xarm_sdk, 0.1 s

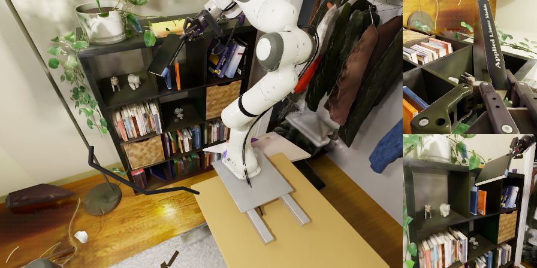R 430 132 782, 17 76 -63, 4 63 77, 20. Camera -646 505 1211, 65 -29 -70, -40 -92 0
arm.set_servo_cartesian([429.5, 131.6, 781.9, 129.2, 4.7, 170.9])
arm.set_gripper_position(197)

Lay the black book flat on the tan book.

arm.set_servo_cartesian([431.4, 109.5, 814.9, 113.8, 3.9, 168.2])
arm.set_gripper_position(3)
